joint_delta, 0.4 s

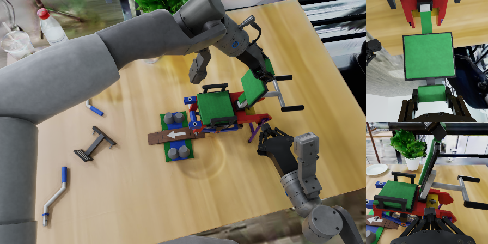R joints -22 32 -12 -124 23 13 -4, 439 -152 222, 91 37 -18, 38 -92 3, 0. L joints -100 12 101 -62 101 -40 32, 539 -132 328, 18 -65 -74, 97 26 1, 46. Camera 123 25 878, 43 4 -90, 10 -100 0

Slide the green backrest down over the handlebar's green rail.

L503503501498500503498455
